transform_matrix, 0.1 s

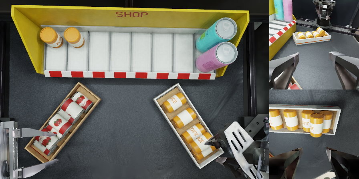R 12 -227 161, -13 27 -95, -83 -56 -4, 49. L 32 185 193, 8 -96 -26, -98 -12 15, 53. Camera 149 -2 708, 5 -3 -100, 0 -100 3
right matrix: 0.544 -0.829 -0.133 0.012 -0.784 -0.558 0.274 -0.227 -0.301 -0.045 -0.953 0.161; gripper: 0.049
left matrix: 0.177 -0.981 0.077 0.032 -0.241 -0.119 -0.963 0.185 0.954 0.152 -0.258 0.193; gripper: 0.053

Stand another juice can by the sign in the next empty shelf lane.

right matrix: 0.523 -0.838 -0.154 0.011 -0.811 -0.545 0.212 -0.229 -0.262 0.014 -0.965 0.109
left matrix: 0.176 -0.981 0.077 0.032 -0.240 -0.119 -0.963 0.185 0.955 0.151 -0.257 0.193
